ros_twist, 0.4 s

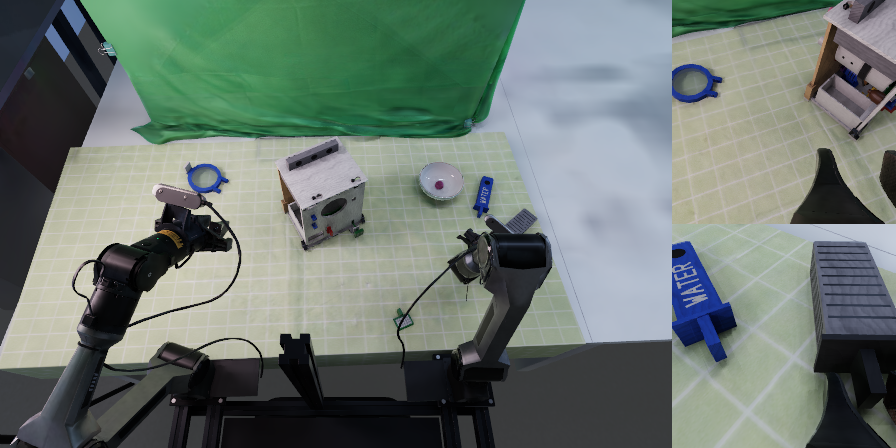R 327 -441 17, 54 -64 -54, -76 -65 2, 29. L 226 222 288, 69 -25 -68, -31 -95 4, 32. Camera -136 -10 934, 49 0 -87, 1 -100 0

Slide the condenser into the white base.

right_twist: {linear: {x: 0.000, y: 0.000, z: 0.001}, angular: {x: 0.00, y: 0.00, z: 0.00}}
right_gripper: {position: 0.028}
left_twist: {linear: {x: 0.000, y: 0.000, z: 0.000}, angular: {x: 0.00, y: 0.00, z: 0.00}}
left_gripper: {position: 0.032}
